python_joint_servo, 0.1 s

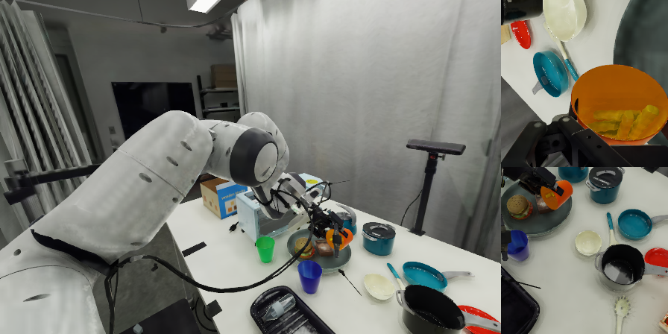R joints 11 53 11 -82 -71 119 51, 737 93 96, 35 -65 -67, -8 69 -72, 73. Camera 125 -281 602, 52 81 -28, 82 -56 -8
arm.servo_j([0.188, 0.926, 0.199, -1.438, -1.240, 2.072, 0.895])
arm.gripper.move(0.073)

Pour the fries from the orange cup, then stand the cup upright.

arm.servo_j([0.189, 0.927, 0.195, -1.438, -1.236, 2.069, 0.923])
arm.gripper.move(0.033)
